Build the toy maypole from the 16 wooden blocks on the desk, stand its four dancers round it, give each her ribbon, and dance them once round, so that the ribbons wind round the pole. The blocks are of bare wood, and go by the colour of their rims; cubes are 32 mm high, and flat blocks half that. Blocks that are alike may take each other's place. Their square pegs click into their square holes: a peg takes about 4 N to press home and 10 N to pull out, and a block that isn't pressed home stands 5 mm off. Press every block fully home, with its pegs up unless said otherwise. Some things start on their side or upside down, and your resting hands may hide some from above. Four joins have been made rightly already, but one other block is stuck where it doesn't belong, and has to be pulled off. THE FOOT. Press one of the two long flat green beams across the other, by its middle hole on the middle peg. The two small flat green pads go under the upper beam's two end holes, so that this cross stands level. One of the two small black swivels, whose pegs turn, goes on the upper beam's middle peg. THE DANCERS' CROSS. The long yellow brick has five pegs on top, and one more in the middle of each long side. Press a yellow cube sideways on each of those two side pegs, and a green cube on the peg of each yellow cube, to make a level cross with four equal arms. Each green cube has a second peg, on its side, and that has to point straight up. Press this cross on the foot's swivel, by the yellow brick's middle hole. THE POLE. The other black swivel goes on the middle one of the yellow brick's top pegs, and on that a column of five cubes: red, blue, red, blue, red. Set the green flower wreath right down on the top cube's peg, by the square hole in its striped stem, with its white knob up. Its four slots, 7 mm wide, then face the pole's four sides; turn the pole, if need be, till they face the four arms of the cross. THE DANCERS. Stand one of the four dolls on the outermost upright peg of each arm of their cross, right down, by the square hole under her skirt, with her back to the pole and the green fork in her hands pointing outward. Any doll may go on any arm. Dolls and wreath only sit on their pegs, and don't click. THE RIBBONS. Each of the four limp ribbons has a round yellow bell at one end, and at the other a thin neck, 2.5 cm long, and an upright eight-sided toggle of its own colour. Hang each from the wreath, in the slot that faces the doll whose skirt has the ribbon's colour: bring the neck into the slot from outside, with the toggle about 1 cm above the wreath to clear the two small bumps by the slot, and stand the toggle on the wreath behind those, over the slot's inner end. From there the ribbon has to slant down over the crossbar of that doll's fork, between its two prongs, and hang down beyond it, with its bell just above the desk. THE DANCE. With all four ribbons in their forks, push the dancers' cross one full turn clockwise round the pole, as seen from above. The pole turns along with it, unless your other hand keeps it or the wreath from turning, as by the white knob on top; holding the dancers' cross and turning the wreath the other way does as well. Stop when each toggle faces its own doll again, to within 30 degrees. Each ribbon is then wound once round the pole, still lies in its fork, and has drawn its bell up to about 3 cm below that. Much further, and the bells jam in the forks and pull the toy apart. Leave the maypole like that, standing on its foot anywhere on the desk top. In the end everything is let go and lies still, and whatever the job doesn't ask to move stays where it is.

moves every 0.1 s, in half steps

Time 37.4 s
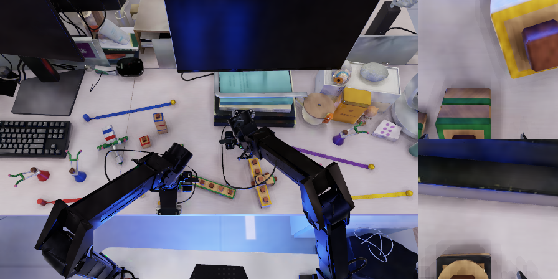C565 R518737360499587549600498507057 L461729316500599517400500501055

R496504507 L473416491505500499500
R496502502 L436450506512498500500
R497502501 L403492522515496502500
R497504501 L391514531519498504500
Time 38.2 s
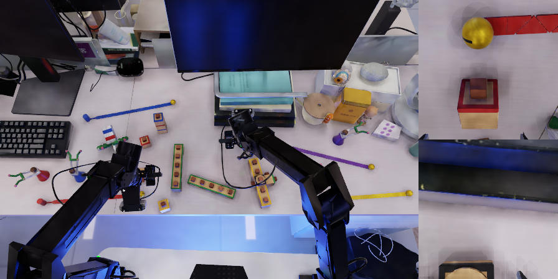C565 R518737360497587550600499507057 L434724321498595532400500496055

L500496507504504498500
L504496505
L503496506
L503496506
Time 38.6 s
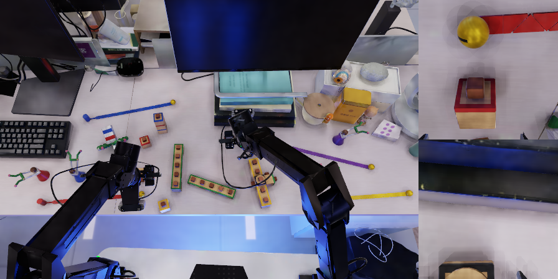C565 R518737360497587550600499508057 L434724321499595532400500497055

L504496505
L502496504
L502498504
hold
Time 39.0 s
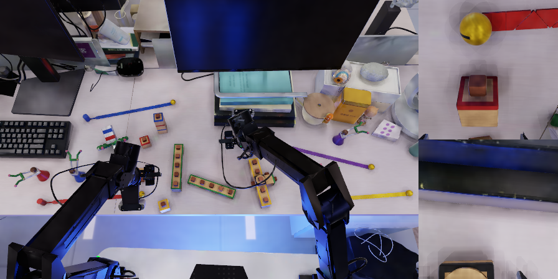C565 R518737360497587550600499508057 L434724322500594533400501498055

hold
hold
hold
R500500500500500500461 L500514507
R500500500500500500461 L499530513
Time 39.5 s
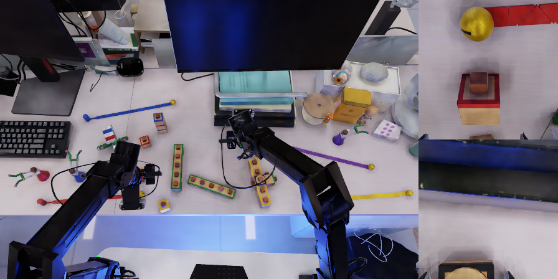C565 R518737360497587550600499508037 L434725323500594534400501498055

R500500500500500500475 L498558522
R500500500500500500488 L498574527
R500498500500500500488 L498558522
R500498500500500500488 L500536516
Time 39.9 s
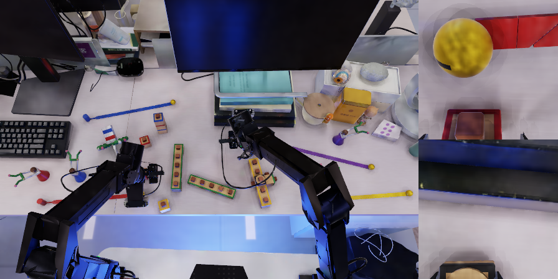C565 R518737360497587550600499508031 L434736327500594533400501498055

R500480500 L500516507
R500462500 L498510499
R500456500 L498506496
R500454500 L499506495
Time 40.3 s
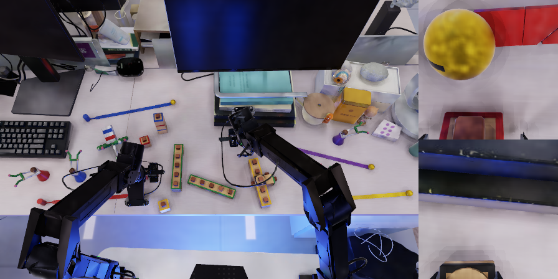C565 R518733360497587549600499507031 L434737328500594534400501498055

R500470500 L499506495
R498484499 L499506495
R498490499 L499504497
R500490500
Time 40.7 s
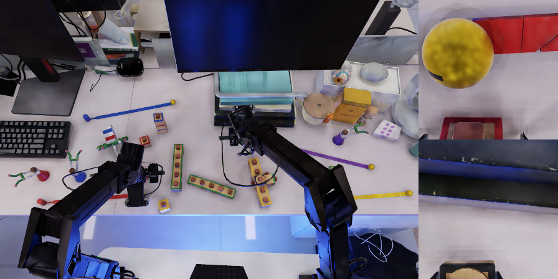C565 R518731360498587549600499507031 L434737328500594534400501498055

R497490501
R497490501
R499490502
R500492500
R498496499
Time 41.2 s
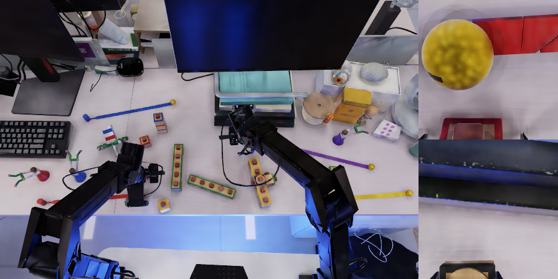C565 R518730360497587549600499507031 L434738328500594533400501498055

hold
hold
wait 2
L500500500502500501463
L500500500502500501463
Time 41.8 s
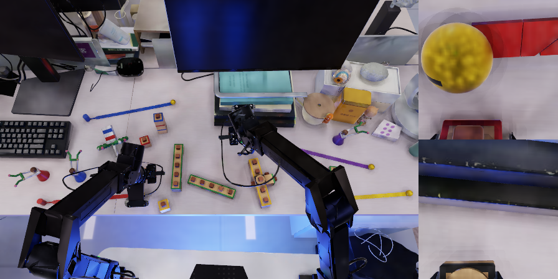C565 R518730360497587549600499508031 L434738327500594533400501498036

L500500500502500501477
L499498502502500501489
L499498502502500501488
L499498502500500500488
R482496487 L499472502
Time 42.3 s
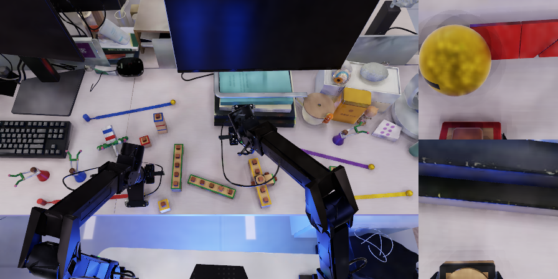C565 R517730360497587549600499508031 L434737327500594533400501498031

R463494471 L501446503498498496490
R433486449502504501490 L503440515484480476490
R415482436501506503490 L503452523469466458490
R408482427499508502490 L505466524458458450490
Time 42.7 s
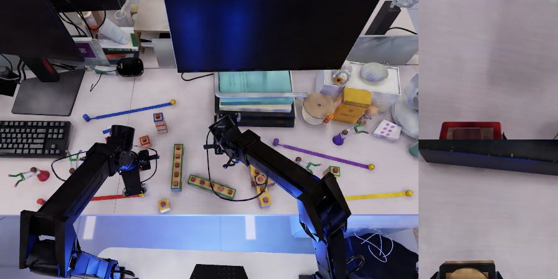C565 R503727350497587549600499508031 L434726333511596525403515483031

R409480430500510500490 L508472518455456446490
R412482432501510498490 L512472519455456446490
R414490429498510499490 L513468522456456444490
R417492428497510498490 L515466523456456444490
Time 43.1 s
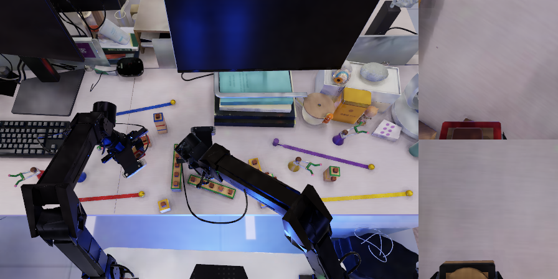C565 R483722336497587550600501505031 L434721340537593508421536450031

R416490430498510496490 L514464524455454443490
R443496450499508497490 L515460525454454445490
R471502467500508496490 L516458528454454445490
R497504494500508496490 L517454531452454444490
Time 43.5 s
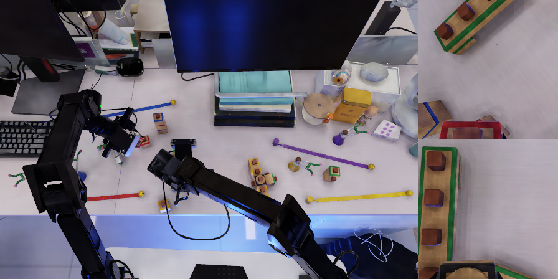C565 R472721326498587549600501502031 L435714348563577500453539421031

R507504504500506496490 L516452532452454444490
R507506504 L516450532452454444490
R505506503 L515450534452454444490
R504506505 L512454530452454444490
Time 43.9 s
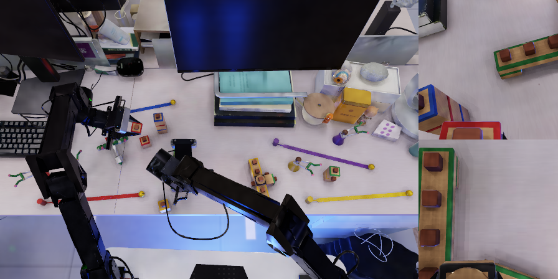C565 R472720326500587549600500501031 L436708355584554503489524403031

R504506505 L510460527450452443490
R505504503 L507470516463464457490
R503502502 L507480509476476470490
L505486503488488481490
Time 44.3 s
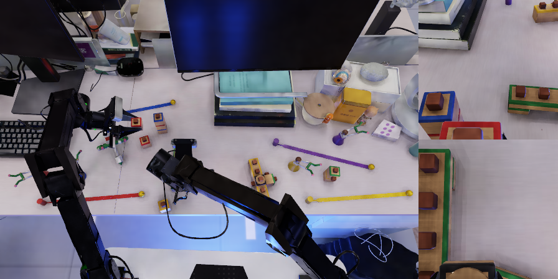C565 R472721327501587549600499500031 L437706358592538511511502401031

L502482504497494489490
L501480503501496491490
L501482503500496493490
L503482502501498494490
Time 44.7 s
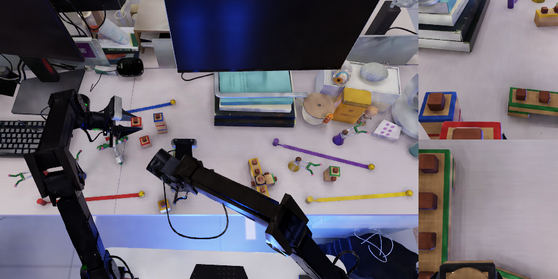C565 R472721327501587550600499500031 L437705358592537512512501401031

L503482502501498494490
L502488501501498494490
L502492501
L500496500
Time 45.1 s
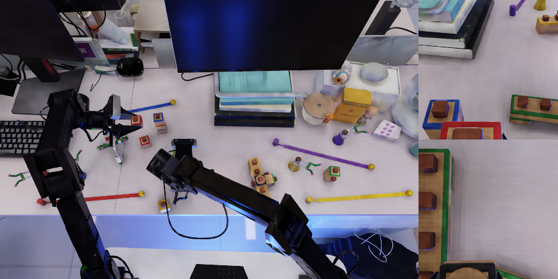C565 R472721327501587549600499500031 L437704358593534513513501401031

hold
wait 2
R488500509 L517500515
R474502520 L534502529
R457508530500502500490 L564504554
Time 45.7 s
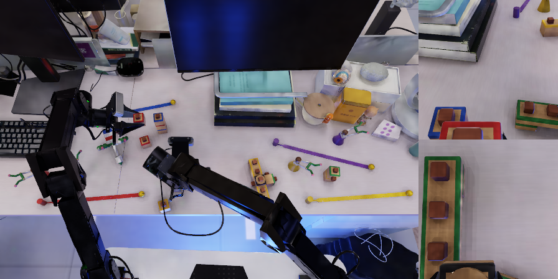C565 R468722330501587550600500500031 L441703361593534514514501401031

R446512536 L581508571
R466520522498502499490 L558522555
R494522503 L524534530
R502508501 L499526513
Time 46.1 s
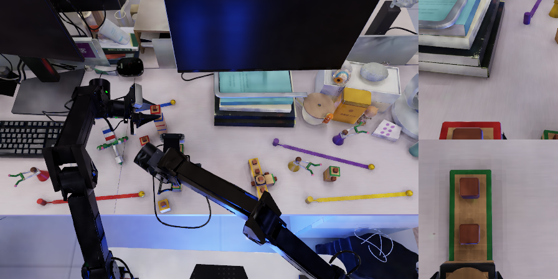C565 R463726333502587549600498499031 L451706369593534513513501401031

L498516508
R497496501 L500508504
L500508504
L501508503
L501508503
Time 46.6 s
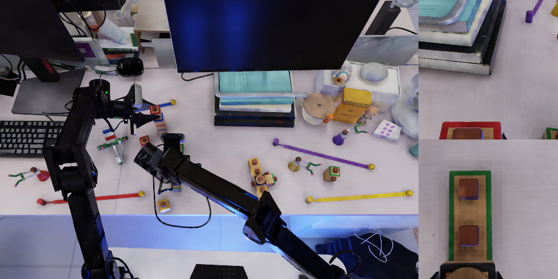C565 R463726333502587549600499499031 L450707369593534513514501401031

L501506503
L501504503
hold
hold
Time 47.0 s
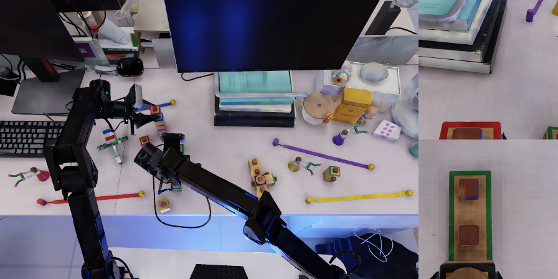C565 R463726333502587549600499499031 L450707370593534513514501401031

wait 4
R498508499 L500508500
R498518499 L498512499
R499514497 L498516499
R499508497 L499518497
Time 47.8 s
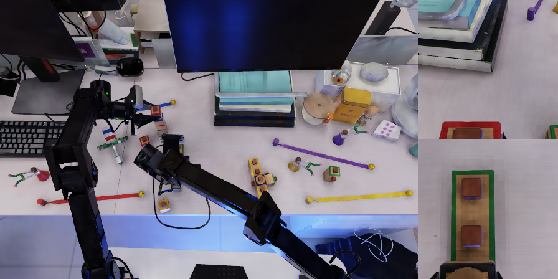C565 R462727333502586550600499499031 L450709370593534513514501401031

R500518496497500498490 L499512497
R502528492495500497490 L499508497
R504536489490500497490 L498514499498498503490
R505542487489498496490 L497522498497498505490
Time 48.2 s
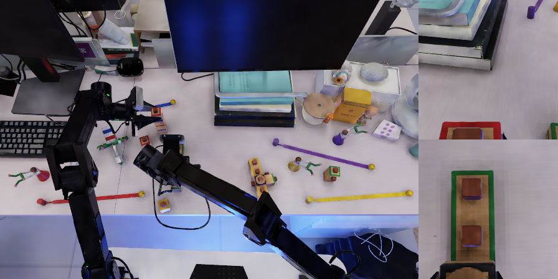C565 R462727333502586551600499498031 L451710370593533514514501401031

R505542487489498496490 L496520500496498507490
R506548485487498495490 L494526499494498510490
R507552483484498495490 L492532498495498513490
R507556483482498494490 L492536498495498513490
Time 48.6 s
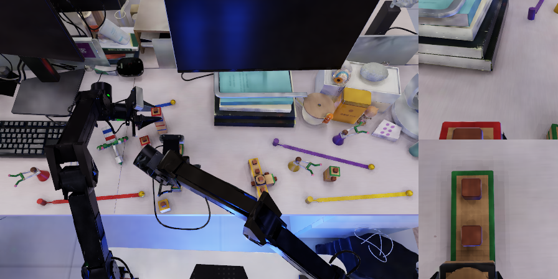C565 R462727333502586551600499498031 L451710370594533514514501401031

R507556483482498494490 L492540498494498515490
R507554481484498495490 L490542497493498517490
R507554481484496495490 L490546497493498517490
R506554482484498495490 L490542497492498514490
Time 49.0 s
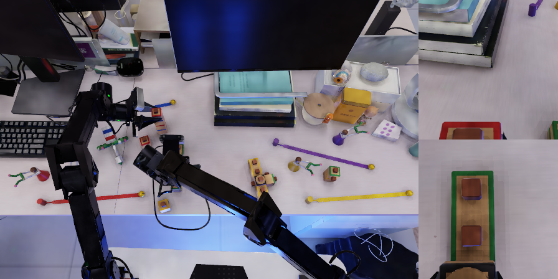C565 R462727333502586552600499498031 L451712370593534514514500401031

R507554481482498494490 L490542497492498514490
R507554481482496494490 L490542497494498515490
R507554481482496494490 L490540497493498517490
R507556481482498494490 L490542497493498517490
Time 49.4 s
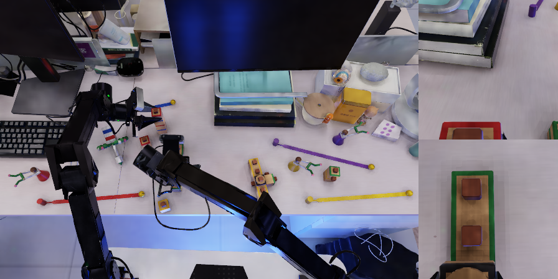C565 R462727333502586552600498498031 L450712370593533514515500401031

R507556481483498497490 L490542497493498517490
R507554481483498497490 L489542496493498517490
R505554480482496494490 L489542496493498517490
R505554480482496494490 L490542497493498517490
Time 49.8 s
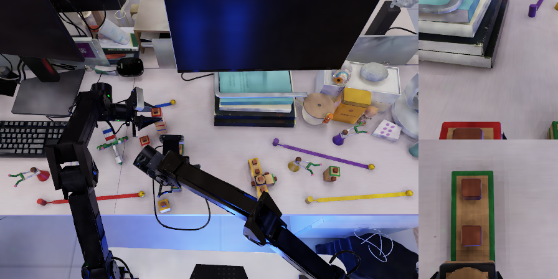C565 R462727333502586552600499498031 L450712370593533514515500401031

R507554481482498494490 L490542497493498517490
R507556481482498494490 L489542496493498517490
R502516489489498498490 L495518497498500508525
R498478499496500502490 L500494500502500501525
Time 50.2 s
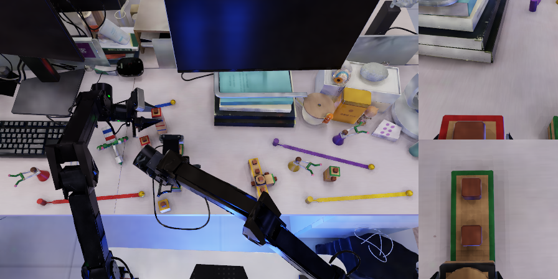C565 R462727333502586551600498498031 L450713370592536514515500401045

R501484498 L501488498502500497517
R503492499 L503486499
R504504498 L487484495
R504504498 L470480492
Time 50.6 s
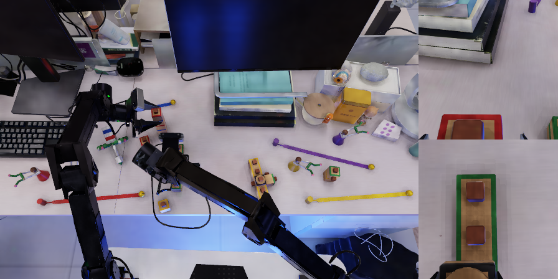C565 R462724333501586550600500498031 L449712370593535514515500401055

R504506498 L443470490
R504506498 L425470486
R504506498 L441480482
R503504499 L465488484
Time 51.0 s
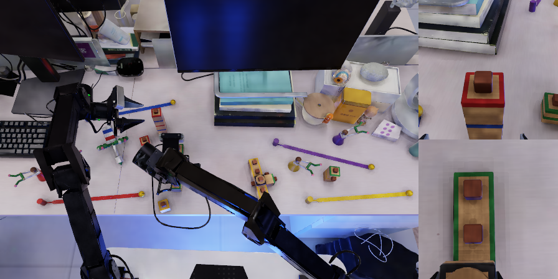C565 R462725333502587550600499498031 L436707369593534516516501401055

L490494489
L501498494
L502500497
hold
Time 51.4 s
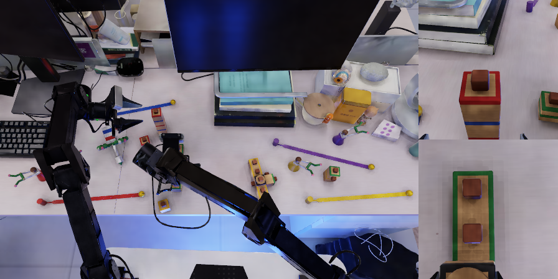C565 R463725333502587550600499498031 L436707368593534515515502401055

hold
hold
hold
hold
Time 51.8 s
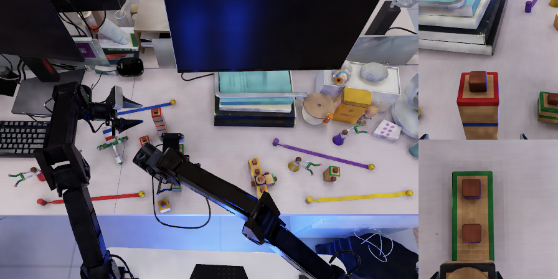C565 R463725333502587550600499498031 L436706368593534514515501401055

hold
R500504500
R500508500
R499506502
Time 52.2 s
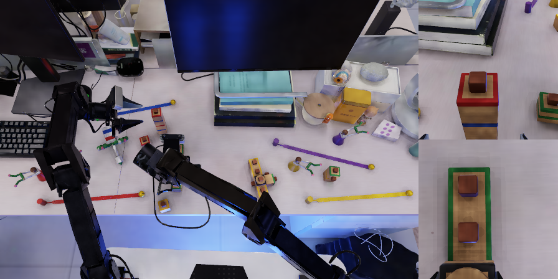C565 R463726333503587549600498498031 L436706368593534514515501401055

hold
R496504502
R497508501
R497510501
